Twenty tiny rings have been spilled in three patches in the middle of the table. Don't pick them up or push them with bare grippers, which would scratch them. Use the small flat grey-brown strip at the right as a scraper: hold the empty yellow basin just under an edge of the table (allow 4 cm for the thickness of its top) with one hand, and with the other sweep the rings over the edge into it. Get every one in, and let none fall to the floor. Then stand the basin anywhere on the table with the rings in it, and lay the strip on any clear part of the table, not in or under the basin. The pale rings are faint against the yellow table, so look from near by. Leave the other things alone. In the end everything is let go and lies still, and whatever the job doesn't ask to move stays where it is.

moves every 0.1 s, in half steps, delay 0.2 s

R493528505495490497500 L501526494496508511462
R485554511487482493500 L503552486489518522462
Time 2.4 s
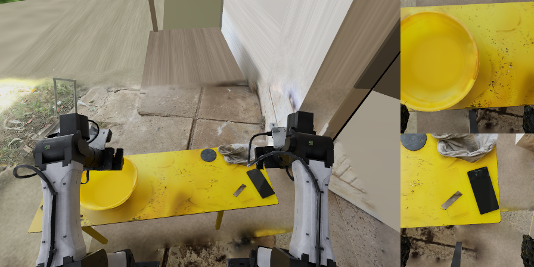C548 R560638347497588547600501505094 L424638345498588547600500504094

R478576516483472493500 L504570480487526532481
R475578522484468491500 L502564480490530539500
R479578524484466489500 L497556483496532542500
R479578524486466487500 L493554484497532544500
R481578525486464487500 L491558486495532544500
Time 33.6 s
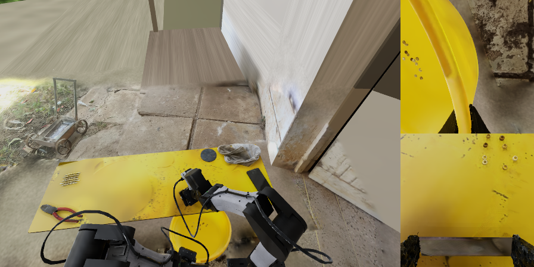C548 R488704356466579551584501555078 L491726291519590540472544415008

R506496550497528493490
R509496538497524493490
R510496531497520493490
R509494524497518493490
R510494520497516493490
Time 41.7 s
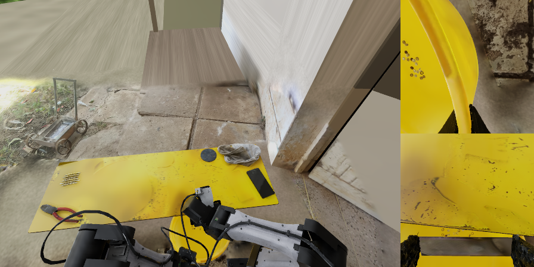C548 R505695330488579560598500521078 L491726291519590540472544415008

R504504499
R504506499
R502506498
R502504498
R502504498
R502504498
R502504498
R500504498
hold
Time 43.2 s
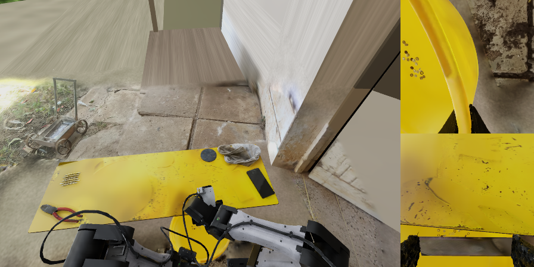C548 R510697333493582557599498515078 L491724290519591537472542414008

R521518547450480496490 L450460443450488514493
R522522543447478498490 L452458443450486514493
R525526540447480500490 L459454443451484512493
R527528538447480500490 L467450442451484510493
R529532537447482501490 L473448443453486511493
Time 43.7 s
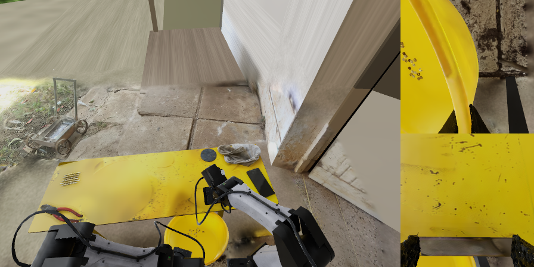C548 R522700347500594533599496512078 L487714284519596518476523406008

R529536537447484501490 L479444445453486511493
R527542530453486503490 L482442445455486509493
R522546523458486504490 L486438448459486510493
R513544507470488506490 L490438449464484509493
R504540501480490508490 L493436454470484508493
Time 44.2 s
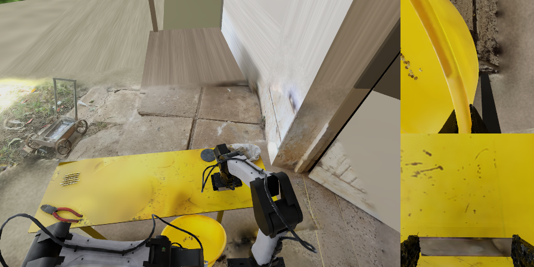C548 R531708358504600508599495515078 L486701279516599503481506402008

R495530495486490507490 L494438458476484507493
R488528498490492508490 L494440460484484509493
R488524498492494509490 L493446462488486510493
R486518499492496509490 L491452465492488511493
R486516499494498509490 L489460473493490513493
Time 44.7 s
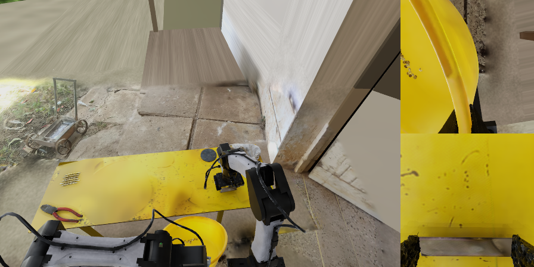C548 R534712359505600502598495519078 L488688275517599500488502401008

R486516497492498509490 L488468477497490516493
R486516497492498509490 L487474483499490516493
R488516498492498509490 L486476489501492515493
R490512500494498509490 L484478499503490515493
R491502504499498506490 L483480505507490516493
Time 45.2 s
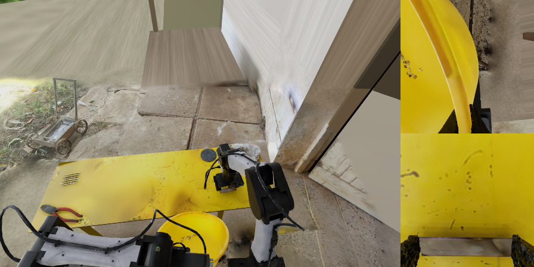C548 R533714358503600500598497519078 L488679275515599507491508401008

R493498507 L481480513511490518493
R494496507 L478478520514490519493
R497498505 L480478537519490516493
L482480549524490515493
L487492563522490513493
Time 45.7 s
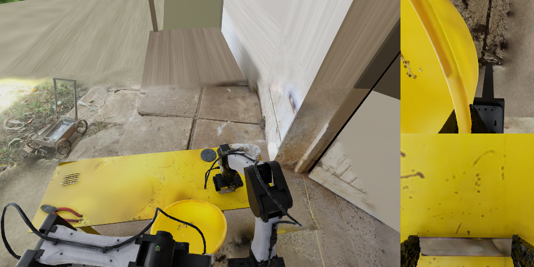C548 R532714358500600499598500520078 L487672280511597521494522403008

L491502574522490511493
L490516580520492510493
L492526580518494510493
L492538580516494509493
L494540580515496507493
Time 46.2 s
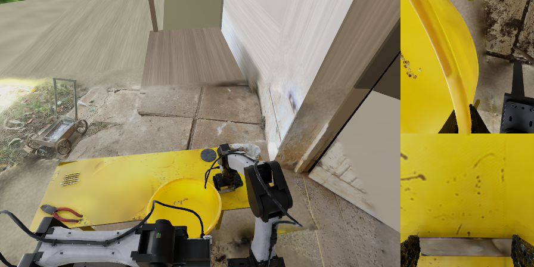C548 R532714358500600499598500520078 L485670296505592539501539408008

L498538579514496503493
L502538580514496501493
L504538580513498496493
L506540581513498495493
L510542582513496495493
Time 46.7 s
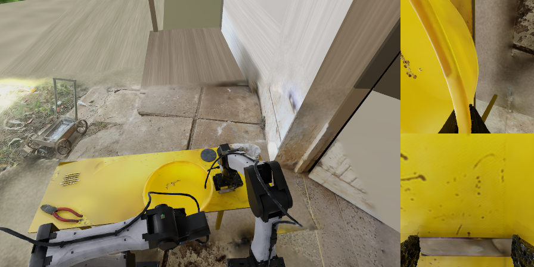C548 R532714358500600499598500520078 L481675314497586550505551414008

L514542582514496493493
L517550579512496490493
L517562577510494490493
L522552553506498491493
L523554539502498490493
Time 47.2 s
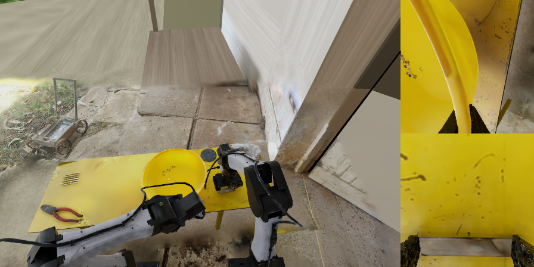C548 R532714358500600499598500520078 L477682329492581558511559420008

L522554531500498490493
L513564527496494491493
L511554518495496493493
L512548511493498493493
L513544505493498493493
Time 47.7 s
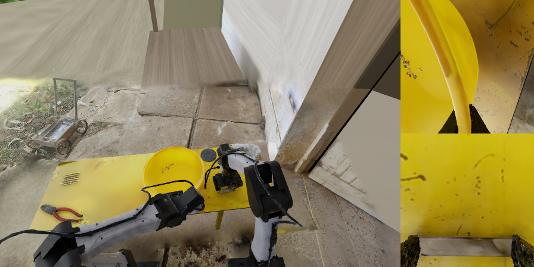C548 R532714358500600499598500520078 L477689335489580559513560421008

L510546502493498494493
L506550499491498496493
L506544499491498494493
L506542499491498494493
L506544499491498494493
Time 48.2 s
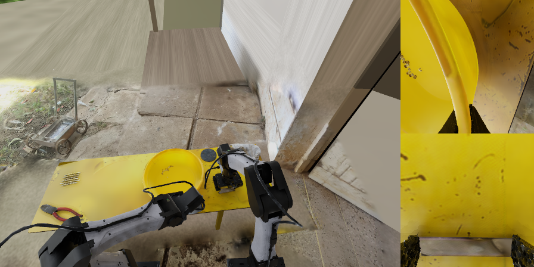C548 R532714358500600499598500520078 L477693335488580558513560421008

L504546499491498496493
L507542497491498496493
L507534497493498494493
L509530498493500493493
L509528496493500493493
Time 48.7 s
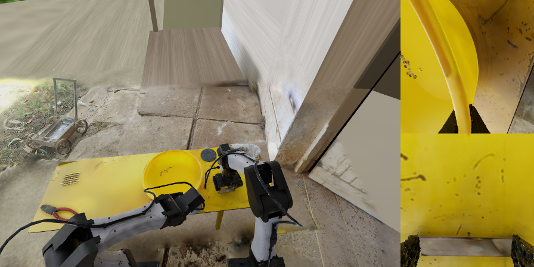C548 R532714358500600499598500520078 L476695336486581557513559420008

L509528496493500493493
L509528496493500493493
L509526496493500494493
L509518496493500494493
L509510496495500495493
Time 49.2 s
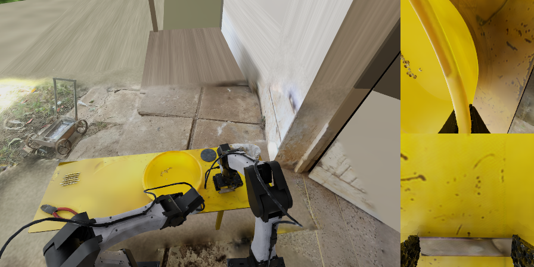C548 R532714358500600499598500520078 L476698336486581557514558420008

L507504497
L502502498
hold
hold
hold
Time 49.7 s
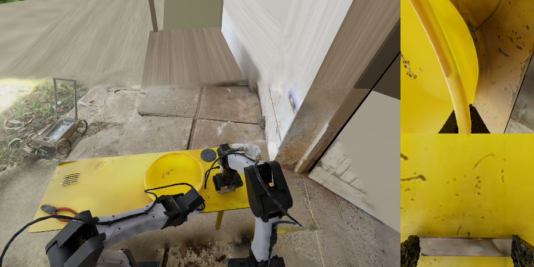C548 R532714358500600499598500520078 L477699335489583555515556419008

R500500500500500500515 L498500500500498500535
R500500500500500500515 L498500500500498500535
R500500500500500500514 L496500497500500500524
L496502497
L496502497
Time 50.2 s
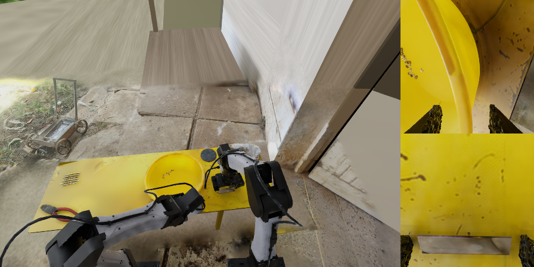C548 R532714358500600499598500520091 L478699336489582556515557419041

L496502497
L496502497
R500488500 L498490489
R500476500 L500476480
R500450500 L503452464
R500426498 L508428453
R502412492 L513410447
R503406486 L508408449
R504426480 L496436460
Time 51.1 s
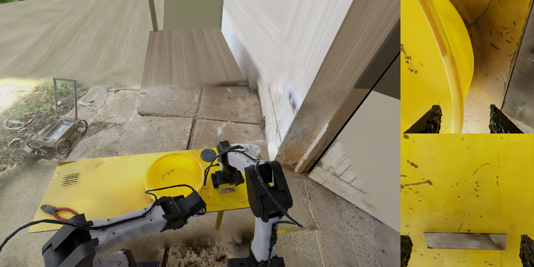C548 R531709361500600500598500520092 L479692331490582556515557419041

R507450477 L485462473497496505500
R507468477 L483480484497496505500
R506474481 L490482490
R503474486 L497480493
R502474488 L501478494
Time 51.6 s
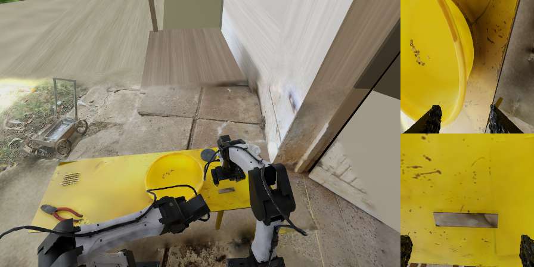C548 R531703360500600499598500520092 L479687326488583555516556419041

R502476492 L503480496
R501482496 L502486498
R500492498 L498494498
hold
hold
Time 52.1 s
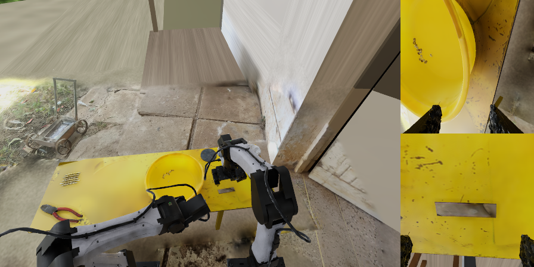C548 R532699358500600499598500520092 L479684326489583555516556419041

hold
hold
hold
hold
hold
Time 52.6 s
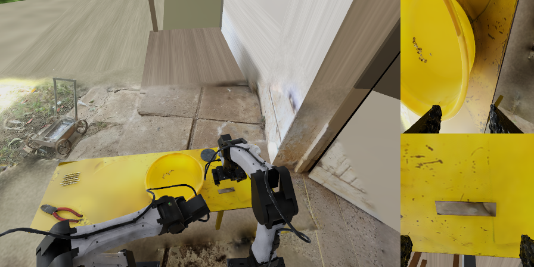C548 R532699358500600499598500520092 L479684325488583555516556419041

hold
hold
hold
hold
hold
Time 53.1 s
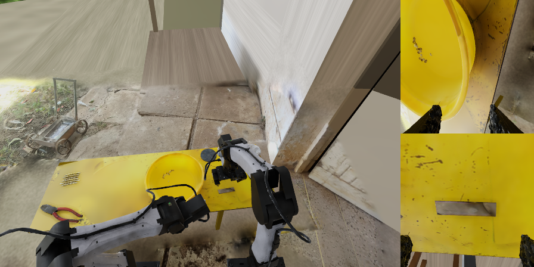C548 R532699358500600499598500520092 L479684325488583555516556419041

hold
hold
hold
hold
hold
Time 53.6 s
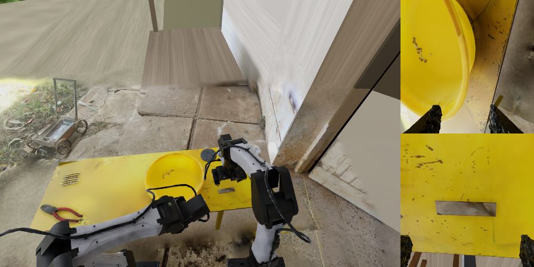C548 R532699358500600499598500520092 L479684325488583555516556419041

done
